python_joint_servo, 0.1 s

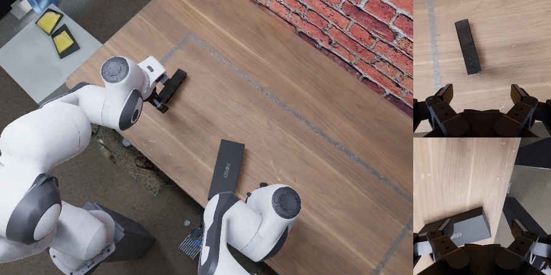R joints 15 -15 6 -155 19 141 44, 366 -85 171, -3 17 -98, -99 -13 1, 85. L joints 17 -10 -3 -155 -11 159 -14, 446 360 169, 25 0 -97, -13 -99 -3, 85. Camera 184 -79 1325, 22 19 -96, 65 -76 0
right.servo_j([0.260, -0.260, 0.106, -2.710, 0.323, 2.460, 0.772])
right.gripper.move(0.085)
left.servo_j([0.289, -0.170, -0.044, -2.709, -0.191, 2.780, -0.240])
left.gripper.move(0.085)

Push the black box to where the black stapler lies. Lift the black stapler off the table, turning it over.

right.servo_j([0.285, -0.201, 0.108, -2.691, 0.370, 2.506, 0.732])
left.servo_j([0.302, -0.097, -0.055, -2.677, -0.195, 2.828, -0.338])
